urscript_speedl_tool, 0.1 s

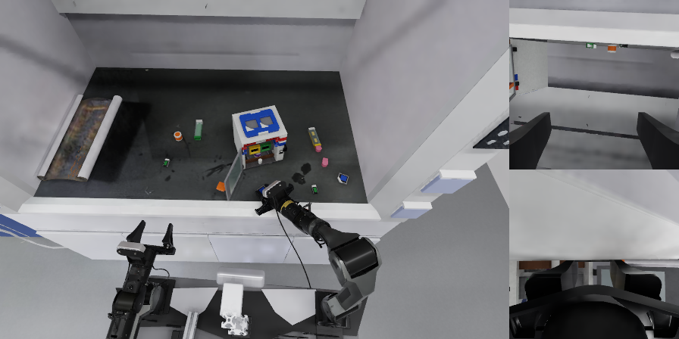R 41 920 453, -56 45 69, -78 0 -63, 38. L -303 850 291, 13 7 99, -99 7 13, 86. Camera 940, 1 86 51, 100 -1 0

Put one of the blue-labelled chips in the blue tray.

speedl(in_tool([-0.091, -0.013, -0.040, 0.08, 0.00, 0.06]), a=5) # right
rq_move(255) # right
speedl(in_tool([0.000, 0.000, 0.000, 0.00, 0.00, 0.00]), a=5) # left
rq_move(0) # left
